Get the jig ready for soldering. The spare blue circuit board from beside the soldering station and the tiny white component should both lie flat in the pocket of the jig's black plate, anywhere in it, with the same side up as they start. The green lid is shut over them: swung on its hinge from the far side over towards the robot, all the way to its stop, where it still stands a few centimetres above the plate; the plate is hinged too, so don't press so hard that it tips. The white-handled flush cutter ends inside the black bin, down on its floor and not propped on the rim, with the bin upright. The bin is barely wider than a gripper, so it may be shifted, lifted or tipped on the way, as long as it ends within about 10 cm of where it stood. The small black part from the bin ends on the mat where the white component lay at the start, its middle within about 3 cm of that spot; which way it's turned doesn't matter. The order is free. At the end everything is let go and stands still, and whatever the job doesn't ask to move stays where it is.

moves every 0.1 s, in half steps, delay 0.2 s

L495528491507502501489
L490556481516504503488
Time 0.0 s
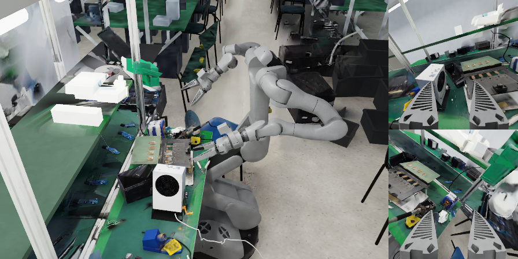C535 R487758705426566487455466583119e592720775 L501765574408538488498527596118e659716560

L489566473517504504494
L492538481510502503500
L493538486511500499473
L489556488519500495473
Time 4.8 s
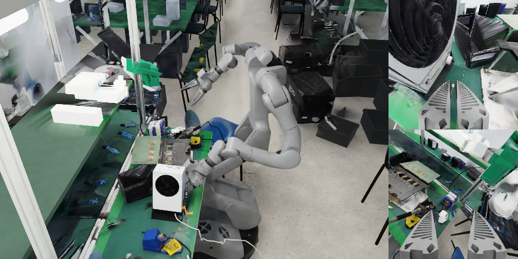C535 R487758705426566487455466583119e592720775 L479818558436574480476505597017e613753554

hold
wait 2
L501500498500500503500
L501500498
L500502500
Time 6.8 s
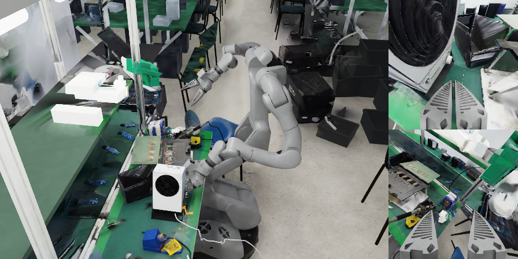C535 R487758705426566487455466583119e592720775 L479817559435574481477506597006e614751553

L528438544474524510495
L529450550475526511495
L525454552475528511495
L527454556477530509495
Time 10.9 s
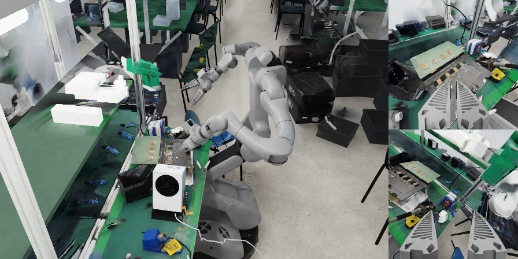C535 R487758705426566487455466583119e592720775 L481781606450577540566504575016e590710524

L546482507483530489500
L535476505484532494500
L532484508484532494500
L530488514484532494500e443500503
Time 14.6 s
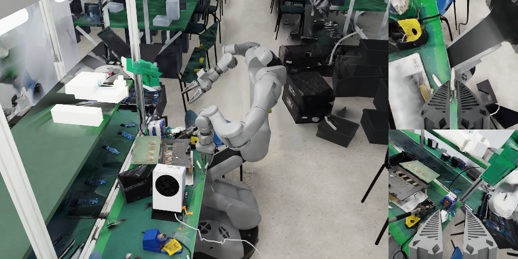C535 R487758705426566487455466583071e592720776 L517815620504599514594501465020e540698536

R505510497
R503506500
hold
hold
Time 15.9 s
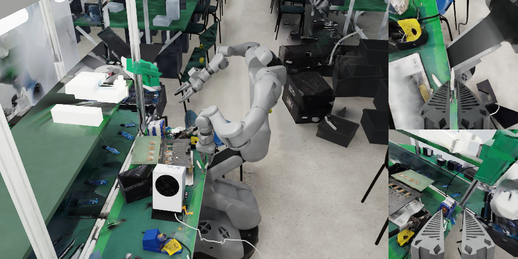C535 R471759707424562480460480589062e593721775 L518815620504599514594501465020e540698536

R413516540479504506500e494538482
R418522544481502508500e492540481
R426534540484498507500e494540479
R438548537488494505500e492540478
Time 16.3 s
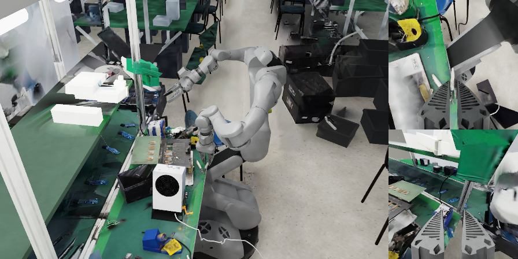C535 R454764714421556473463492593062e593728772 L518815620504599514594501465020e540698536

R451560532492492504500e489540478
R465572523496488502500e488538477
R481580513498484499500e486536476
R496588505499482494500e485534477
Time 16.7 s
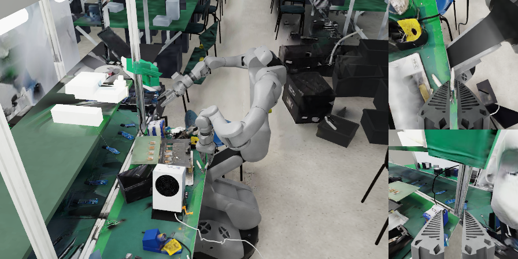C535 R444777720422552465457498590062e592736768 L518815620504599514594501465020e540698536

R507592498501482493500e485532477
R516590493504480493500e487528479
R524584486504480493500e487524481
R527574486502482491500e487520484
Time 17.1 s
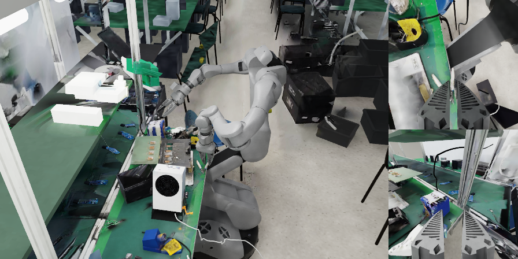C535 R446798720431557455445499583062e589742763 L518815620504599514594501465020e540698536

R526560488502486491500e489516485
R519544490502490494500e490512490
R511524493501492498500e495508493
R503506497e497504497
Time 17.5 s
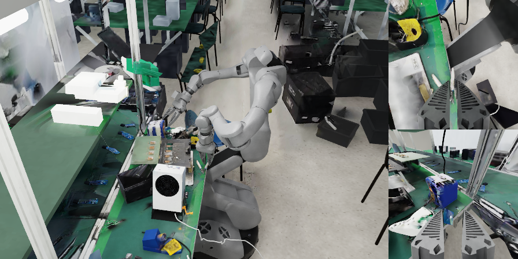C535 R453813718441562449435502576062e588746760 L518815620504599514594501465020e540698536

R498500496
R498500496
R497498497
R497498497
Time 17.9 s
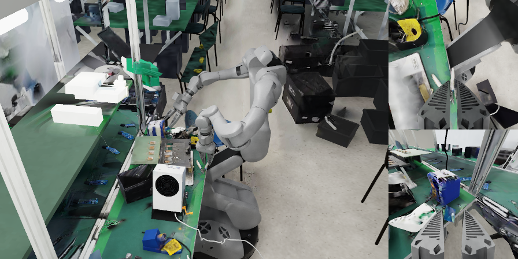C535 R454816718443563448433502575062e587746760 L518815620504599514594501465020e540698536

R497498497
hold
hold
hold
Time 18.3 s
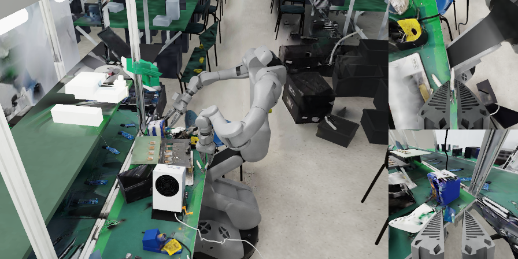C535 R454815717443563447433501575062e587747760 L518815620504599514594501465020e540698536

hold
R501502498498500499489
R503504497498498499489
R501504496500498500495
R500504497
R498502499500498500500
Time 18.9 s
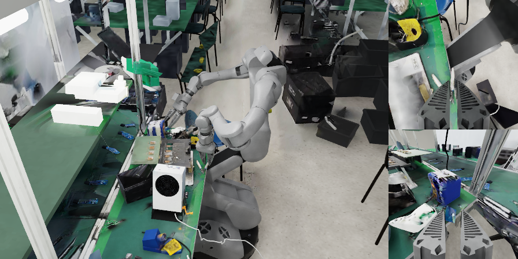C535 R454816717443563447433502574050e587747759 L518815620504599514594501465020e540698536

R498502499
R500502500500496500500
R500504500
R497502503
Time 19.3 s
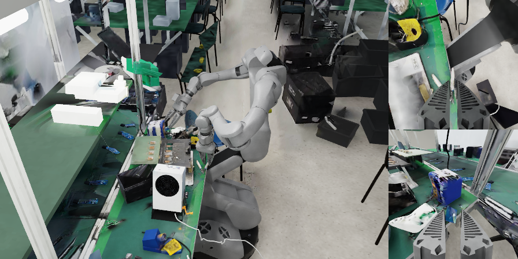C535 R454817716444563446432503573050e586747759 L518815620504599514594501465020e540698536

R499502502
R500504500
R500504500
R499504502
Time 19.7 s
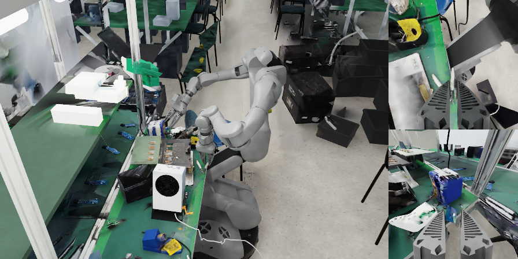C535 R454817716445563445431502572050e586747759 L518815620504599514594501465020e540698536

R499504502
R499504502
R500504500
R500504500
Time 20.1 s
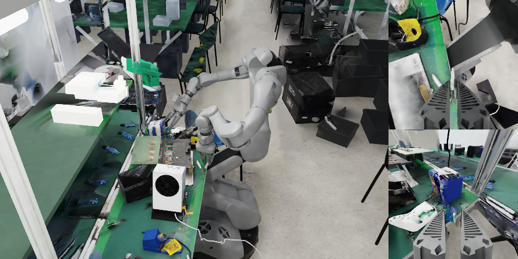C535 R454818716445563445431502572050e586747759 L518815620504599514594501465020e540698536

R502506501
R500500500
hold
hold
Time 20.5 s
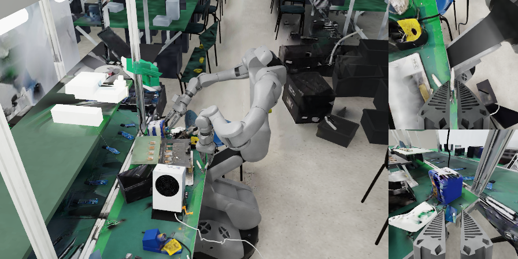C535 R454818716444562445431502572050e585747759 L518815620504599514594501465020e540698536

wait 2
R500502500
R500502500500500500470
R500502500500500500470
R499502504500500500487
R499502504500500500492
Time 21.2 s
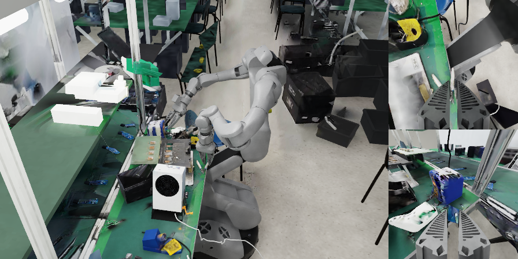C535 R454818715445562445431503572032e585747759 L518815620504599514594501465020e540698536

R499502504500500500492
R500502503500500500492
hold
hold
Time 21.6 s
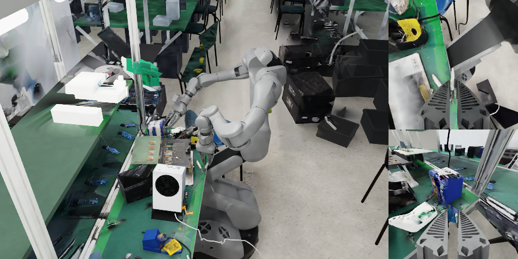C535 R454818716445562444431503572030e586747759 L518815620504599514594501465020e540698536

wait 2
R502482504502502501490
R504462508
R510436513497502503490
R516422518495500503490
R524422517493500505490
R524422517491500505490
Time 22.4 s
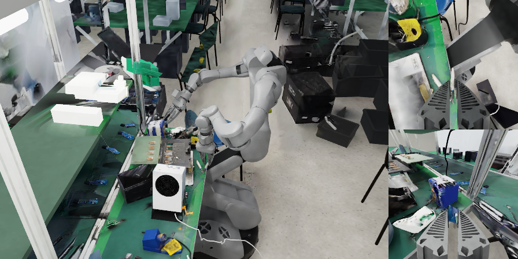C535 R453808719442561446432500573030e588745761 L518815620504599514594501465020e540698536

R527426517489500504490
R523424522491500505490
R518458510495500503490
R513492497
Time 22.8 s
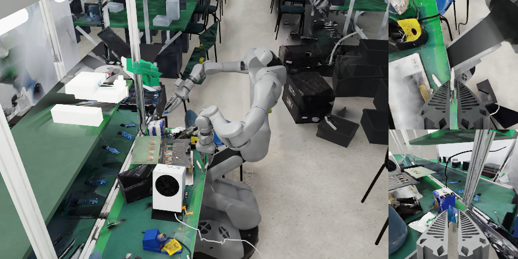C535 R456790725438555443432500574030e593741763 L518815620504599514594501465020e540698536

R506500492
R504496495
R504496495
R503496497
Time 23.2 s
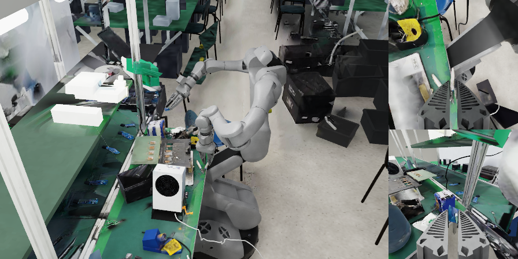C535 R458787726438554443432500574030e595741764 L518815620504599514594501465020e540698536

hold
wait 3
R496498492497500500490e496502499
R486496470494500501490e487508497
R471494440493498502490e475514493
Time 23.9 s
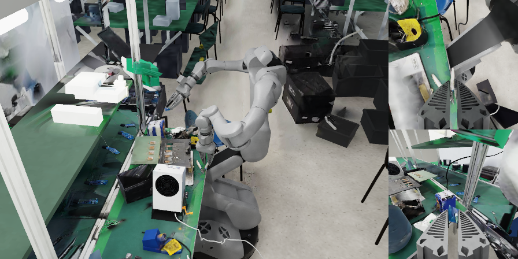C535 R458787725438553442432501574030e595741763 L518815620504599514594501465020e540698536

R460484410490498502490e464520491
R453474387489498504490e453522488
R453470365489496504490e446524484
R458466349487494503490e436522484
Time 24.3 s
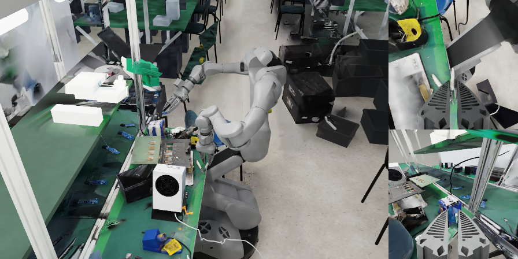C535 R452786708439549438432507573030e589744761 L518815620504599514594501465020e540698536

R466460340490492502490e429520483
R480460336493490502490e424516482
R495460336497488500490e420510481
R510466343501486498490e417504484
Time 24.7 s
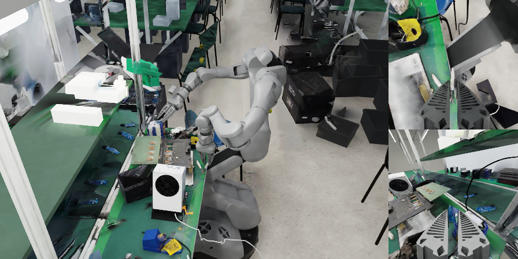C535 R449783679442544431429513569030e579748758 L518815620504599514594501465020e540698536

R524472354507484501490e417498484
R537480373512484502490e422492488
R546488393514486501490e426486489
R549496416517486504490e432482491
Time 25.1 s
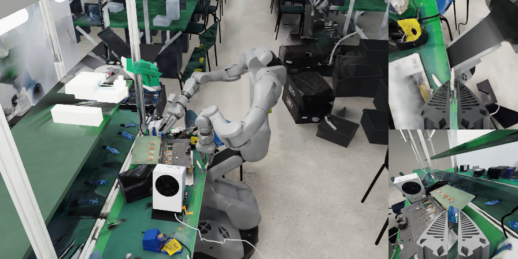C535 R455781646452547426422516561030e565749754 L518815620504599514594501465020e540698536

R549500437519486505490e437480492
R546504457520486504490e443478494
R538508472519488505490e451478496
R528506484516492506490e463480498
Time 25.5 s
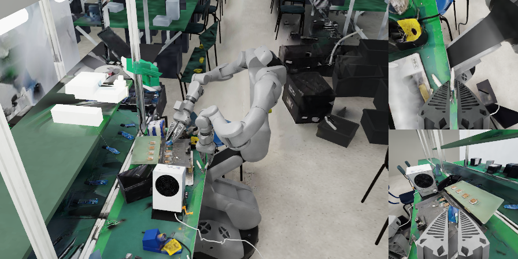C535 R469784628460556428416510554030e553747753 L518815620504599514594501465020e540698536

R519504495512494505490e473484501
R507500501507496504490e483488502
Re492494501
R495500503
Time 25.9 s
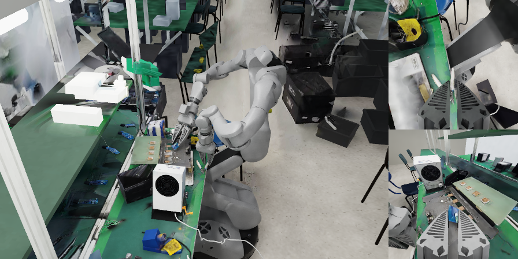C535 R476786625463562431413504550030e546744752 L518815620504599514594501465020e540698536

R496500502
R497500503
R497502503
R497502503
hold
R496500502
hold
R497512503
R497524503
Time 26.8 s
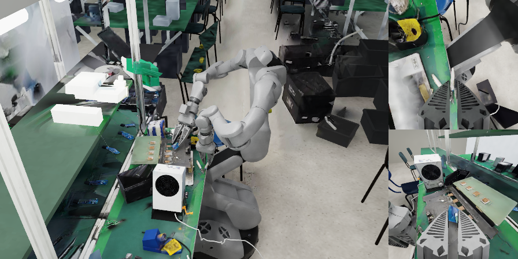C535 R476786625463563431413503549030e545743752 L518815620504599514594501465020e540698536

R500522500
R501516498
R501510498500500500514
R503504497499500502513
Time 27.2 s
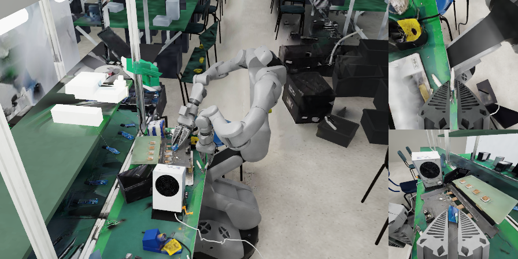C535 R475789625463563432413502549030e546743752 L518815620504599514594501465020e540698536

R503502497499500502510
R504502498
hold
hold
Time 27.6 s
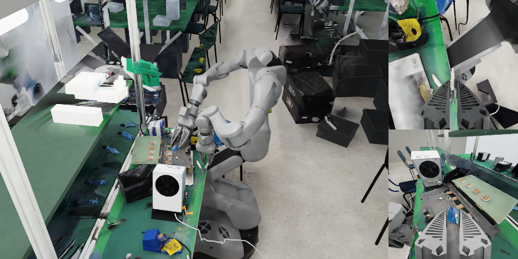C535 R475790625462563432413501549040e547743753 L518815620504599514594501465020e540698536

hold
R495468506494502498500
R487436515489506494500
R478426526484512492509
R471432536481514492509
R483468524488510495506
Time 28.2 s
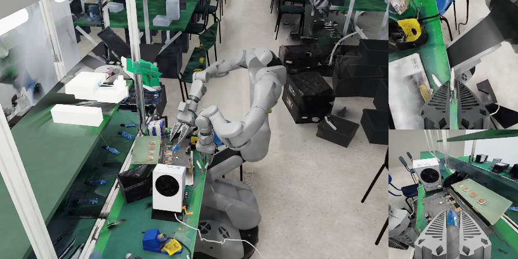C535 R473781627462560429415507552042e547741755 L518815620504599514594501465020e540698536

R498496509
R504502501
hold
hold
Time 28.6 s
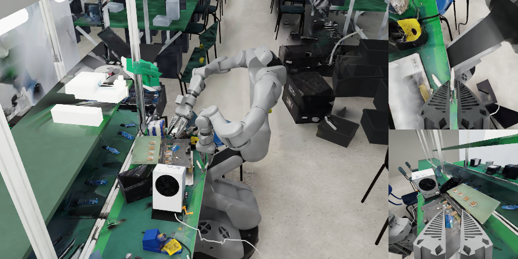C535 R470775631459556428418512556049e549738759 L518815620504599514594501465020e540698536

hold
hold
hold
hold
R490496500498500499500e498504496
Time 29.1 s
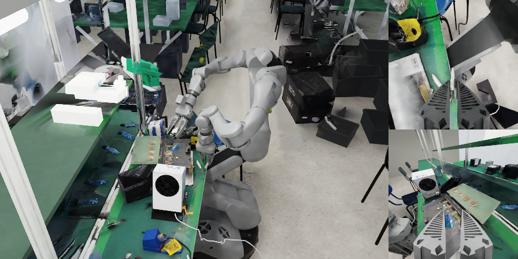C535 R470775631459556428418512556049e549738759 L518815620504599514594501465020e540698536

R463490501493502499500e496514486
R431484505487504497500e494530469
R405486515482508493500e494544454
R395494530477512487500e495554439
R395510546472514480500e502558429
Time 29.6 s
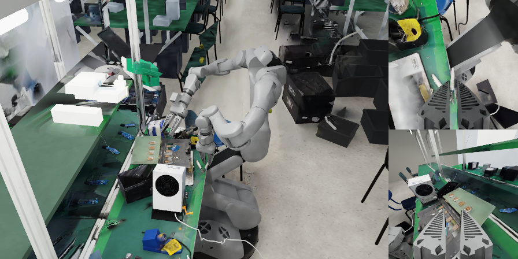C535 R460771632458551425419517557049e548742755 L518815620504599514594501465020e540698536

R409534557468516473500e507558423
R434556562465518466500e512554422
R462576559462516461500e514548423
R488586550461514460500e516540427
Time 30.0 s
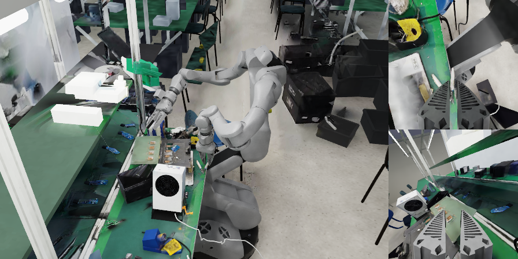C535 R438771643455541420429539559049e548752742 L518815620504599514594501465020e540698536

R508584538465512464500e517532439
R519570521471508469500e514522452
R518546507481504479500e508514468
R511524499492502491500e504506485
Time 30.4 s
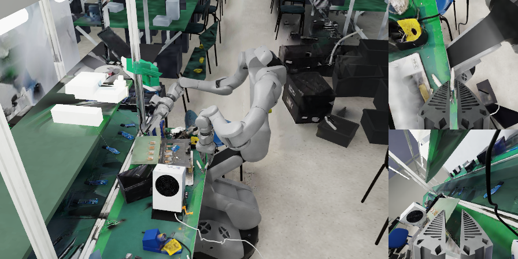C535 R434785655456530416448568552049e551759730 L518815620504599514594501465020e540698536

R505510497
R504504498
hold
R501502498
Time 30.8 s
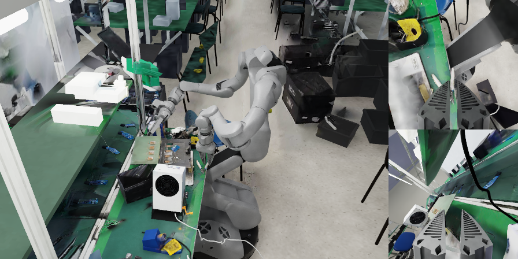C535 R436789655456528415453574548049e552761726 L518815620504599514594501465020e540698536

R503504497
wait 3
R496502489
R492502478
R490500471
R487498471
R487496471
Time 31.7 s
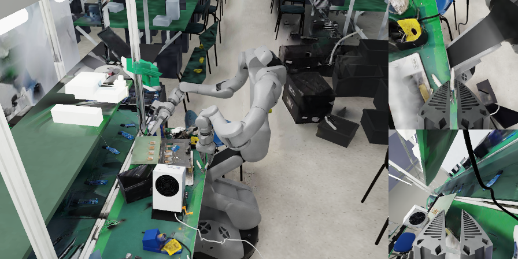C535 R435790652456528415454575548049e551761725 L518815620504599514594501465020e540698536

R486494470
R486494470
R484494472
R486480470502498510500
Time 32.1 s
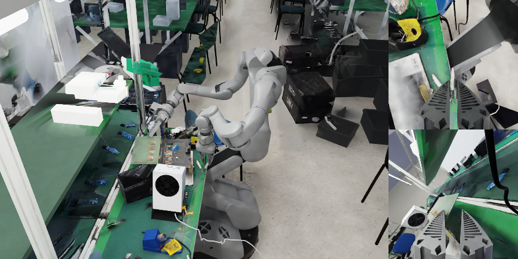C535 R434790647457529414454575548049e550761721 L518815620504599514594501465020e540698536

R487466469506498518500
R494446479510496526500
R505438491510494532500
R515442497513492534500
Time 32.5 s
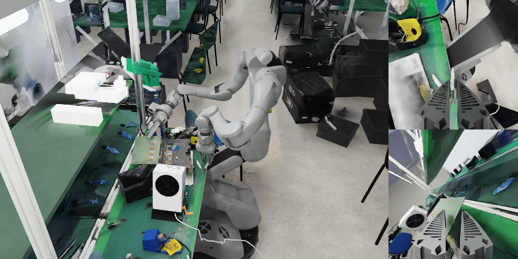C535 R432785641455528415446568550049e550761720 L518815620504599514594501465020e540698536

R521450497516490537500
R527456499518488535500
R531458500519486534500
R536462501521484531496
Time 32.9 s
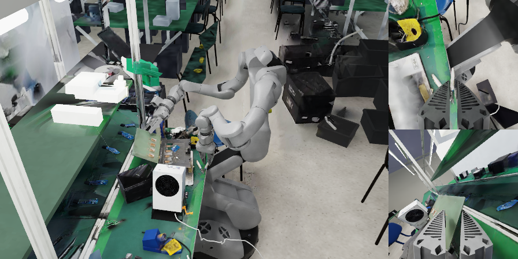C535 R435776641454526415431550553049e554762725 L518815620504599514594501465020e540698536

R541462500523482529500
R546466501524480527493
R550468502524478525500
R543476501520480519495e491470555
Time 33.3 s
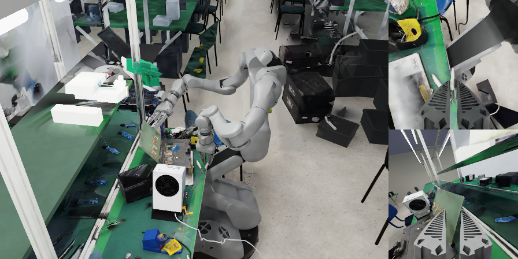C535 R442769641457530415417526550045e556760734 L518815620504599514594501465020e540698536

R534484502517482514500e490472544
R529482503515484513500
R520484501511488512500
R522486502513486513500
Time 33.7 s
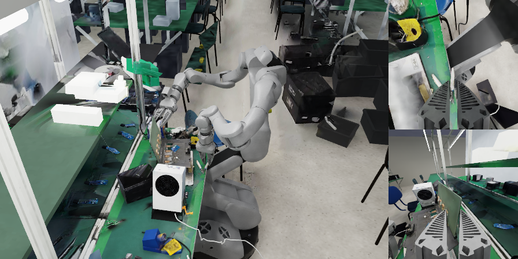C535 R450765642465537414410510542039e556755743 L518815620504599514594501465020e540698536

R526486503517482517500
R523486503514482517500
R522488508516480518500
R524492509521476522500
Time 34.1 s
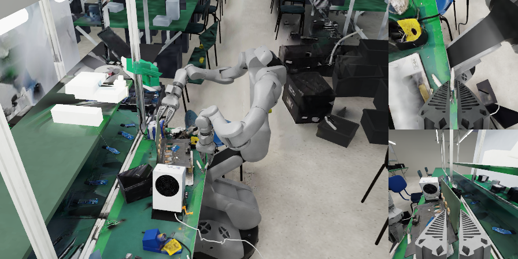C535 R455764643470542415405498532039e554750749 L518815620504599514594501465020e540698536

R524494509521472525500
R525496507520472526500
R513496506510484516500
R514502501504488514500
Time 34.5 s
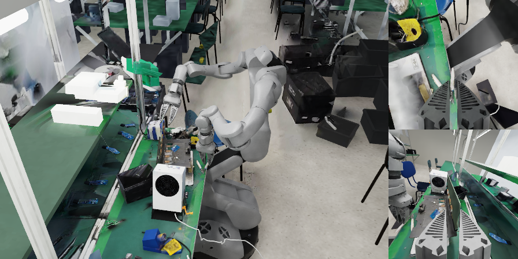C535 R460764644478550416403481515039e552745754 L518815620504599514594501465020e540698536

R521510499506484515500
R528518500507482516500
R520514501505488512500
R521516499504488511500
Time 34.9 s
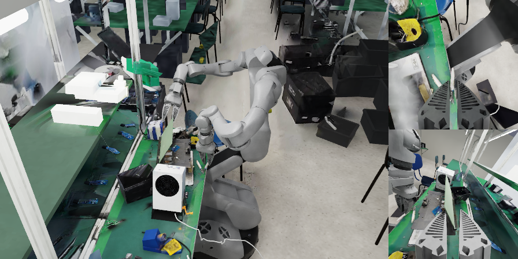C535 R464764644481551416405469503039e553743757 L518815620504599514594501465020e540698536

R525520498504486514500
R528522497503484515500
R527522499504486514500
R524524499504486514504
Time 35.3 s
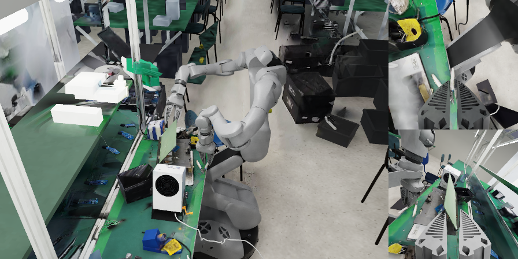C535 R468767644483551416408460494039e555742758 L518815620504599514594501465020e540698536

R524526496503486515500
R522526495502486517500
R518522497501488514500
R517522498500488513500
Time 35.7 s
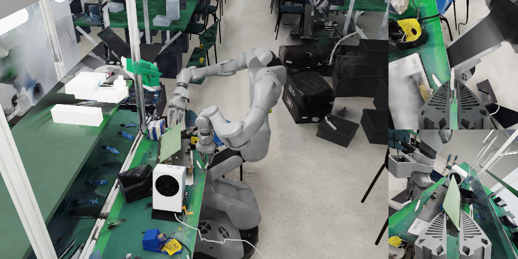C535 R472771643485552416414451485041e558743759 L518815620504599514594501465020e540698536

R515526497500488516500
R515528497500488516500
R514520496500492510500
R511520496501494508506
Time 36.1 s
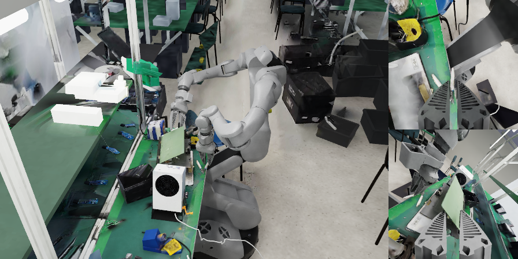C535 R475776643487551415421442478041e561744759 L518815620504599514594501465020e540698536

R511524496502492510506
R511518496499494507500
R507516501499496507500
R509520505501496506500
